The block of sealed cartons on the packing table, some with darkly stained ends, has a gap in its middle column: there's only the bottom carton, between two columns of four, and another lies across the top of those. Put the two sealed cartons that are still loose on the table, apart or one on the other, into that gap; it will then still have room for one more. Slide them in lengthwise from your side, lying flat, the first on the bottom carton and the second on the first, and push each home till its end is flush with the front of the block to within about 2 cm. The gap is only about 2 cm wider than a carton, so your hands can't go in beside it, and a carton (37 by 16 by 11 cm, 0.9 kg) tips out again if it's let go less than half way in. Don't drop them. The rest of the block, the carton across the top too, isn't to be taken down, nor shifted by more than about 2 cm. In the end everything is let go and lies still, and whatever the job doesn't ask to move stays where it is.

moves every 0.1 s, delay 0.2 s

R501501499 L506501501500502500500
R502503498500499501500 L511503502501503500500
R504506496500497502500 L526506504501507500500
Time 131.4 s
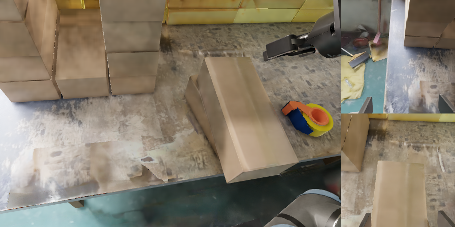C559 R573587346488587548597500524087 L394589298489588545597499526087

R506509493499495503500 L539509506502511499500
R509512490499492504500 L558513508503517499460
R511515487499490505500 L574516510504521499460
R513518485499488506500 L588518512505525499460
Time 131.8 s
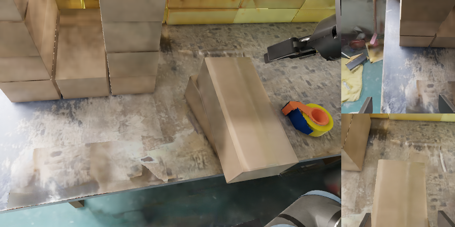C559 R574588345486587548596501526087 L399590299491588547598498521087

R514519483499488507500 L598520513505527499490
R515519482499487508500 L604520514505528499460
R515519482498487508500 L607520514505529499460
R516519481498487508500 L609519514505529499460
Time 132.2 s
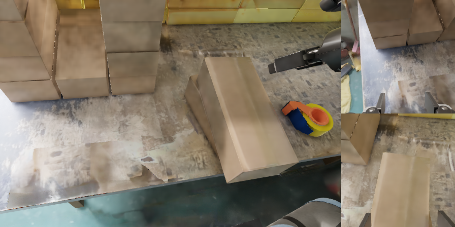C559 R577592342478587545593506535087 L419594302501586550600497502052

R516519481498487508500 L610519514505529499460
R516519482499487508500 L611519513505529499465
R516519482499487508500 L611519513505528499481
R516519482499487508500 L611520513505528499492
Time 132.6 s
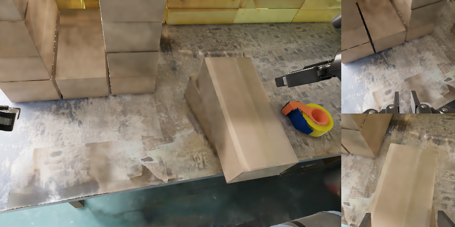C559 R581596337467585540588513545087 L445599306514584552597497478014

R516519481498487508500 L611520513505529499493
R516520481498487508500 L611521513505529499500
R516521481498486508500 L611522512505530499500
R516522481498486508500 L610523512506530499500
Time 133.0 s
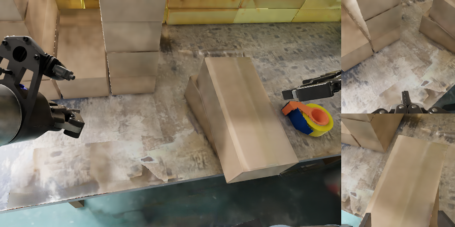C559 R584601333458583535582519554087 L471603309527582551589498455000

R517523481499486508500 L610524512506531499500
R517526481498486509500 L610527512506532499500
R516527481498485509500 L609528511506533498500
R516531481498485509500 L608531511506534498500
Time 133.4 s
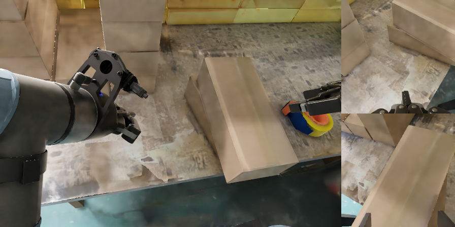C559 R588606328449581528574525563087 L497609313540579546575500434000

R515533482498484510500 L606533511506535498500
R514535483498484510500 L599535510506535499500
R513536484498484510500 L592537509506535499500
R511533486499486509500 L578534508506531499500
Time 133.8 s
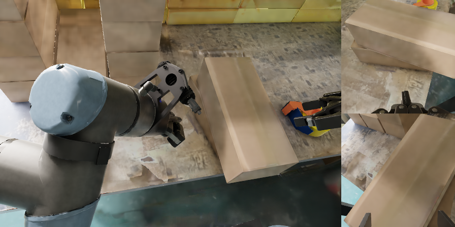C559 R592613324440577520563531571087 L523616316553577536554503416000

R509530488499488507500 L565532506505527499500
R507524491499491506500 L548525505504521499500
R505518493499493504500 L534519503503515499500
R503512496499496503500 L521512502502510499500
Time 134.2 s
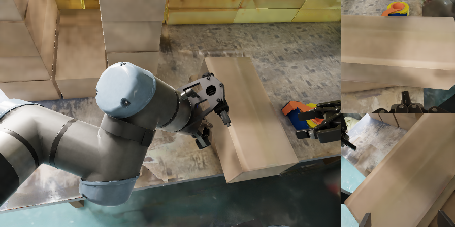C559 R595621320432573511551536578087 L543624318562575525530507405000

R502507497 L512507501501506500500
R501504499 L507503501501503500500
R500502499 L504501500
L502501500
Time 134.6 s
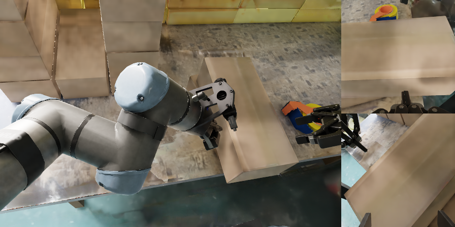C559 R596625319430571507547538580087 L549628319564574520520508402000

hold
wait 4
R500504502 L500504501
R500508503 L500508502
R498518504 L502518503
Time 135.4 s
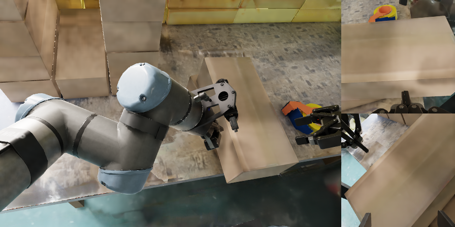C559 R596625319430571507547538580087 L550628319564574520519509402000

R497527505500499500500 L504527504
R493532503 L506532504
R491534502 L509535503
R489529500 L511530503
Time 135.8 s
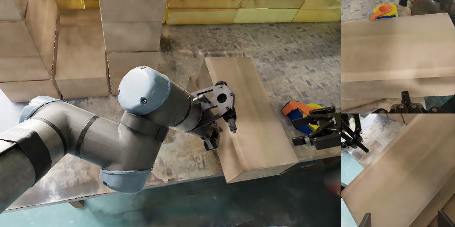C559 R596629319430571507546538580087 L550631320564574520519509402000

R488524499 L512525502
R488516498 L511517502
R489510498 L511511502
R491505498 L509507501
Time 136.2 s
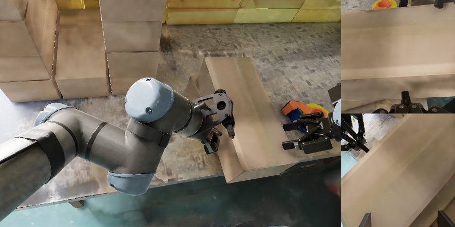C559 R593636320429571506546539580087 L553639321564574520519509402000

R493503499 L507503501
R495501499 L504502501
R497500500 L502501501
hold
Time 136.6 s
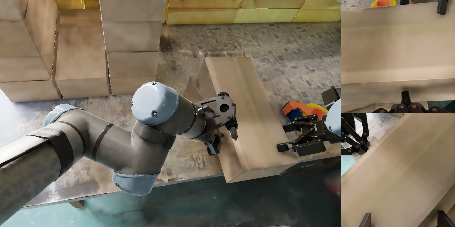C559 R591638319429571506546539580087 L555641321564574520519509402000

hold
hold
hold
L501500500
R499500500
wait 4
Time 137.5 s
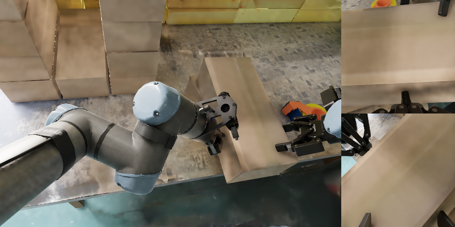C559 R590638319430571507546538580088 L555641321564574520520509402000

hold
L501499500
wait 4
R499500500502500500500 L501499500
R499499500503500501500 L501497499
R499497500508500501500 L501494499
R499494500512500503500 L501490499
R499489500514500503500 L501483499
R499485500516500503500 L500477500
R493479499513500503500 L495472500
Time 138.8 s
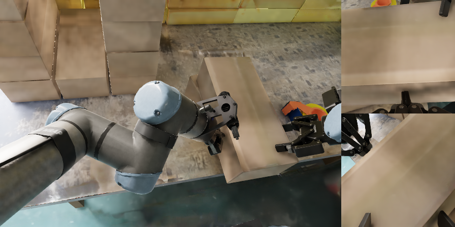C559 R590637319429570511546534582088 L555641321564575519520509402000

R487474499510500502500 L489468499
R472473497506500501500 L474467498502500500500
R460473495503500500500 L462468496503500500500
R446477493 L448472494504500500500
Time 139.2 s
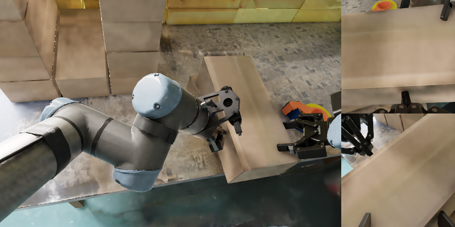C559 R589633319428567518545526585088 L554635321564575519520509402000

R435480490 L438477491504500500500
R430485488 L433483489504500500500
R428489487 L431487487504501500500
R430493486 L433491487504501500500
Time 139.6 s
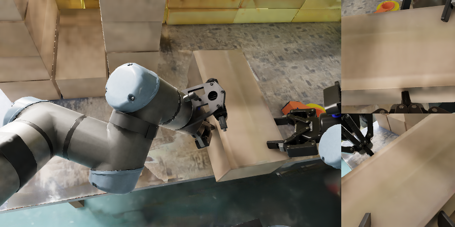C559 R577627318428567520546524586088 L542629320563575522520511403000

R432496486 L435493486503501500500
R435497486 L438495487503501500500
R437499486 L440497487
R438499486 L441498487503500500500
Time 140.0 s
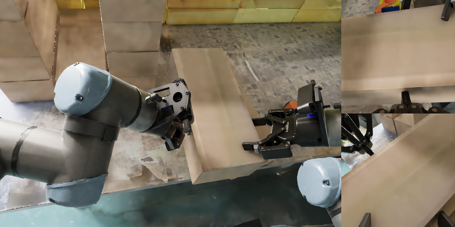C559 R560625315429567520546524586088 L526627317562575523520514403000

R439500487 L442499487
R444500488 L447500488
R448500489 L451500489
R459500491 L462500491502501499500
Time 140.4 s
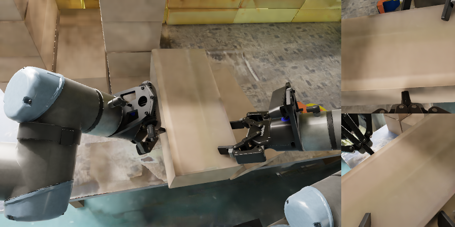C559 R546626312429567520546524586088 L511627314562574525519516403000

R468499493 L470500493
R479499495 L481499495
R487499497 L489499497
R493499498 L495499498
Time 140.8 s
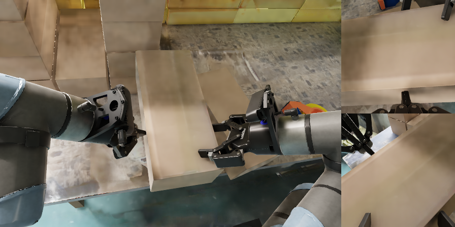C559 R535626310428567520546524586088 L500627312562574525519517403000

R496499499 L498499499
R498499500
hold
L501499499
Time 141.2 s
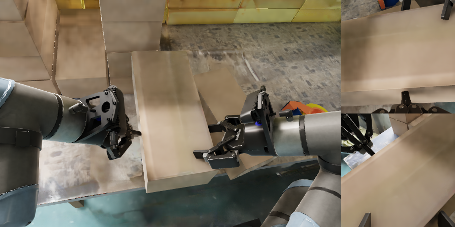C559 R533626309428567520546524586088 L498627312562574526519517403000

L501499499
L501499499
L501499499
L502499499
L502498499
L502498499
R496500499 L498499499
R493500499 L495499498
R484501497 L486500497
R477501495 L479500495
R467501493 L469501493502500500500
R459502492 L462501492
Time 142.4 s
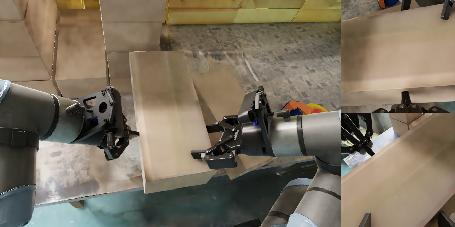C559 R531626309428567520546524586088 L496627311562574526519517403000

R454502491 L457502491
R451502490 L454502491
R450503490 L453502491502500500500
R450503490 L453502491
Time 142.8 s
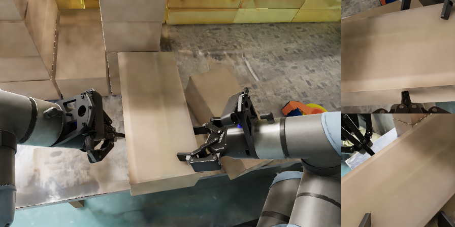C559 R522627307428567520545524586088 L487628310562574526519519404000

R450503490 L453502491
R450503491 L453502491502500499500
R449503491 L452502491503500500500
R448502491 L451502492
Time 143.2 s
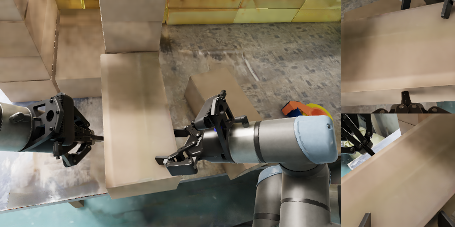C559 R512627305428567520546524586088 L477629308561574527519519404000

R447502492 L450502492
R447501492 L450502492
R447501492 L450501492502500500500
R447501492500501501500 L450501493
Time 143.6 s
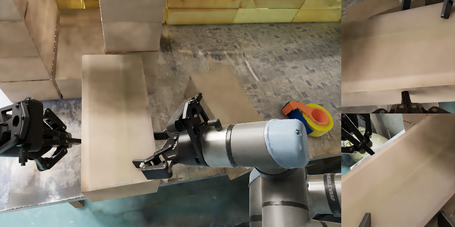C559 R499629303428567520546524586088 L464630305561574528519521404000

R448501493 L451501494503500500500
R449501494 L452501494
R453500495 L456501495
R458500496 L460501496
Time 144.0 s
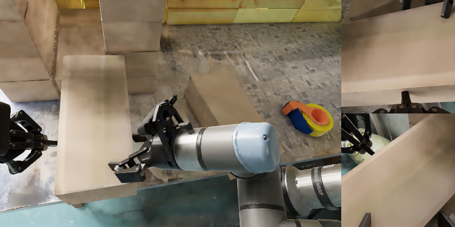C559 R486629301428566520546524586088 L451630304561574529519523404000

R467499497 L469500497
R474499498 L476500498501501500500
R483499499 L485500498
R489498500 L491500499
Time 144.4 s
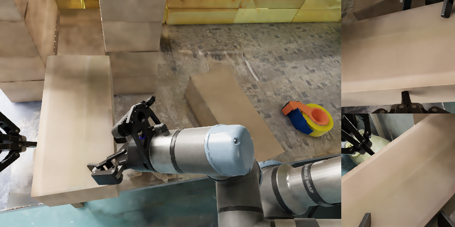C559 R476630300428566520546524585088 L442630303561573530519524405000

R494498500 L496499499
R496498500
R497498500
R498499500
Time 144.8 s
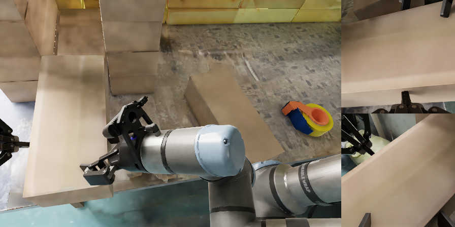C559 R473630300428566520546524585088 L439630303561573530518525405000

R498499500
R498499500
R498499500
R499499501
R499499501
R499498501
R499498501
R499498500
R499498500
R498499502 L501501501501499499500
R498499503501500500500 L500501503
R496500509502499500500 L499502508502499499500
R495501514 L498503513503499498500
R493501523502499499500 L496504522504499499500
R492501531 L495504530505499499500
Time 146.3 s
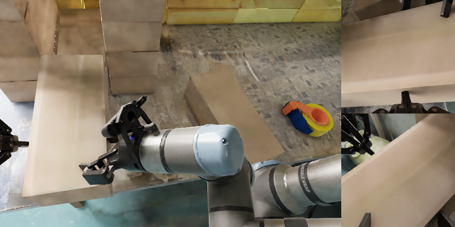C559 R473630300428566520546524585088 L438630303561573531518525405000

R490501541 L493504541506499500500
R489502550 L492504549507499500500
R488502557 L491503557508500501500
R487502562 L491502562508500501500
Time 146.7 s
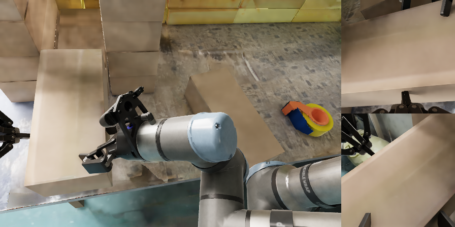C559 R471630307428567521546522586088 L436632310561571534519529406000

R486502565 L490502565509500502500
R486502567 L490502567509500502500
R486502568 L490502568509500502500
R486502568 L491502568509500502500
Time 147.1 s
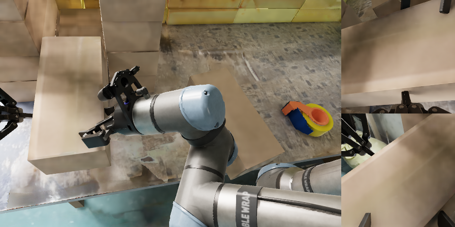C559 R469631321429567521546522586088 L434633324560570539519535408000

R486502568 L491502568509500501500
R486502567 L491502567509499501500
R487502563 L492502563508499501500
R488503560 L493502560508500501500
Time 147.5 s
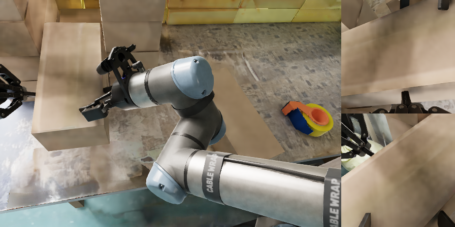C559 R465632338429567521546522586088 L430633340558568544518542411000

R489504551 L495503551507500501500
R490506543 L496505543506500501500
R492508532 L498506533504500500500
R494509524 L499508524
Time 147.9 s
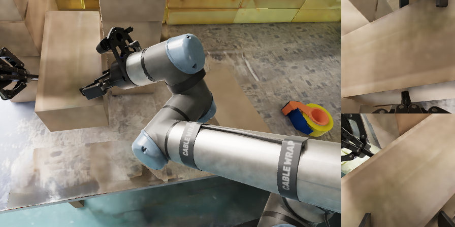C559 R463633352429567521546522586088 L428634355557566549518548414000

R495508516 L501507517
R496506511 L502505511
R497503506 L502503507
R497501503 L503501504
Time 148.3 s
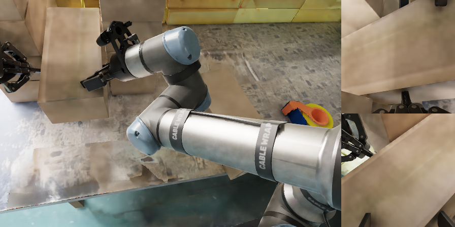C559 R462635358429567521546522586088 L427637361556566550518550415000

R497500502 L503499502
R497499501 L503499501
R497499500 L503499501
R498499500 L503499500
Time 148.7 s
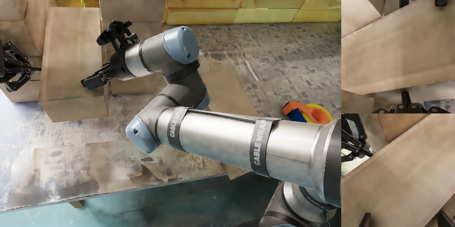C559 R462636360429567521546522586088 L426637363556565551518550415000

R498499500 L503499500
R498499500 L503499500
R498499500 L503499500
R498499500 L503499500
R498499500 L503499500
R498499500 L503499500
R497499500 L503499500
R498499500 L502499500
R499499500
R502496500 L498499499
R506494501 L495499498
R510488500 L490501490499496498500
R515482501 L486503483499492497500
R521476499 L486508467497483494500
R525472496 L488513453496475491500
R530470493 L494520442494467488500
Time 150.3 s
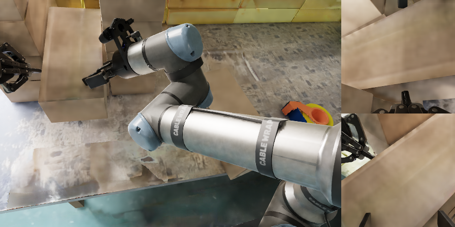C559 R463633360428566521545522586088 L425637361556565552521549416000

R534470490 L499525434493461486500
R539473488 L508531434492457485500
R543476486 L515534435492454484500
R546481485 L523537441492453484500
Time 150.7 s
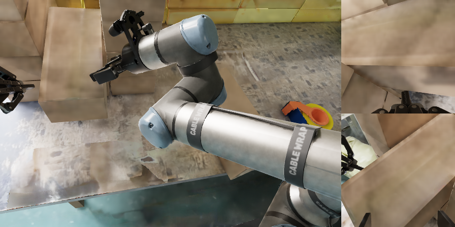C559 R470626358428566521545522586088 L423642348547563562546543422000

R548484484 L528538447492453484500
R549488484 L534537457493455484500
R549490484 L538536464493456485500
R548492484 L542533473494458485500
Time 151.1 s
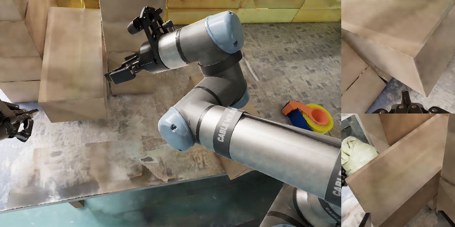C559 R480621354428566521545522586088 L427651334529563572577529443000

R547493484 L544531480494459486500
R546494484 L547528489494460486500
R545494485 L550526496495460486500
R542493486 L549522502495463487500
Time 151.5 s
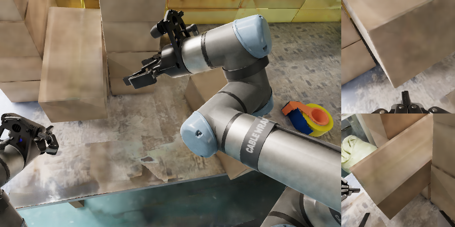C559 R492618350428566521545522586088 L437660327510566575595516473000

R538493487 L548519508496465488500
R530494490 L540513509497472491500
R523495492 L532510508498479493500
R515497495 L521506506499486496500
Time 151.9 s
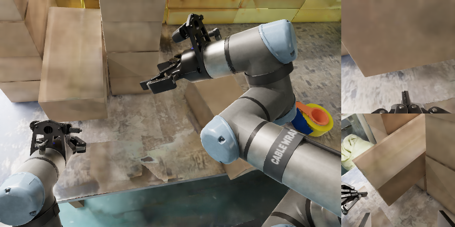C559 R502617347428566521545522586088 L449666327495569572600505503000

R510499497 L513504503499492498500
R506500499 L506502502500496499500
R503500500 L503501500
R502501501
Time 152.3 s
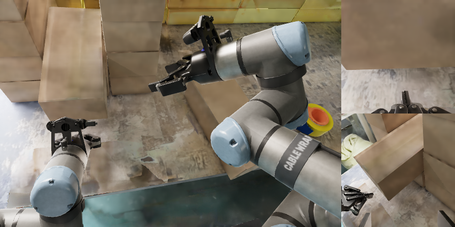C559 R506615345428566521545522586088 L455667329488570570599500517000

hold
hold
hold
hold
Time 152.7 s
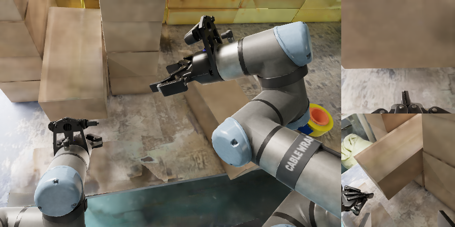C559 R507616345428566521546522586088 L455668329487570570598500518000

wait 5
L499499505
L497499509
L495498517
L493497525
L493497529
L493496531
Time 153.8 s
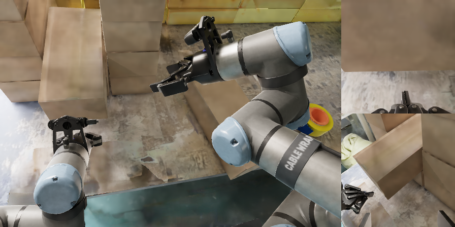C559 R507616345428567521546522586088 L455667330487570570598500518000

L493496535
L493496538
L493495545
L492494550
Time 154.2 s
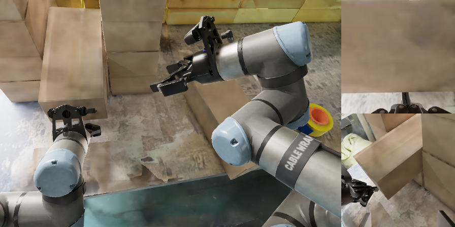C559 R507616345428567521546522586088 L453666338487570570598500518000

L491494554
L491494556
L491494555
L492495553
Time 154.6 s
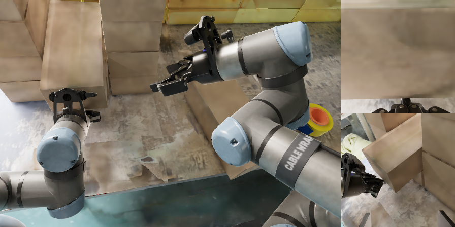C559 R507616345428567521546522586088 L451665349487570570598500518000

L492496548
L493497543
L494498538
L494499534
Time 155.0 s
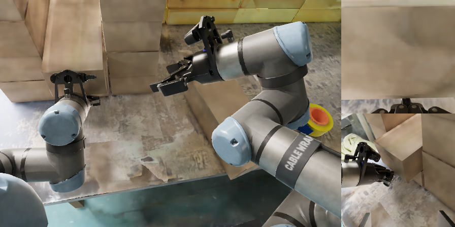C559 R507616345428567521546522586088 L449664362487570570598500518000

L495500526
L497501519
L498505510
L500509502
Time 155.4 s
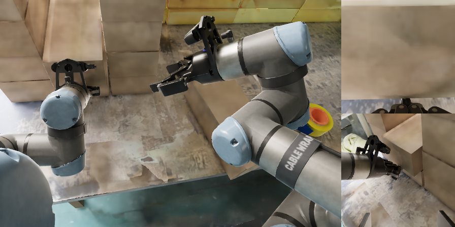C559 R507616345428567521546522586088 L448664370487570570598500518000

L502509490
L504506481
L504496478
L505484478
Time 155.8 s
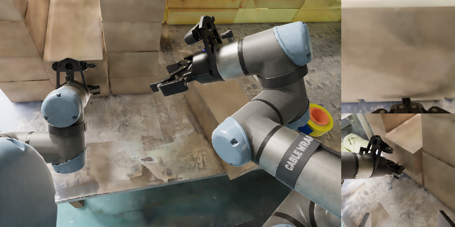C559 R507616345428567521546522586088 L447666371487570570598500518000

L503474488
L501468497
L499472509
L497476517
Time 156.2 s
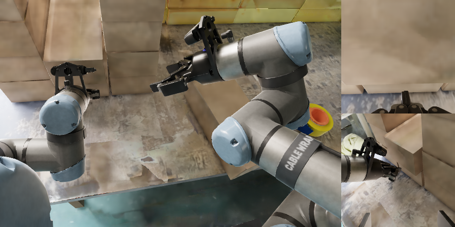C559 R507616345428567521546522586088 L448664366487570570598500518000

L497483522
L496489524
L496492522
L497496519
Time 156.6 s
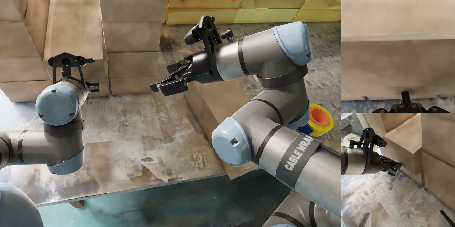C559 R507616345428567521546522586088 L448657369487570570598500518000

L498498513
L499499508
L499499505
L500499503
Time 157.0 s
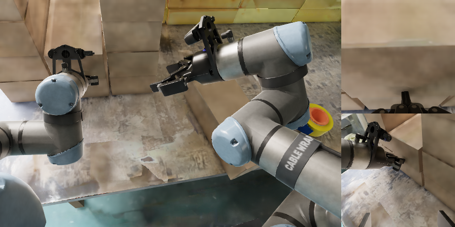C559 R507616345428567521546522586088 L447656373487570570598500518000

L500499502
hold
hold
hold
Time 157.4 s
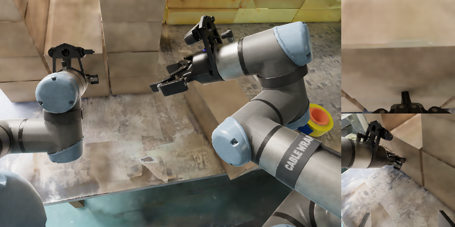C559 R507616345428567521546522586088 L447656374487570570598500518000

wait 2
R501500499 L501500495
R502500499 L503500491
R511503499500499499500 L511500481499504500500
R520507498 L519499472500507501500
R538513497498497498500 L535498462500514501500
R552517496497496498500 L549496453500519502500
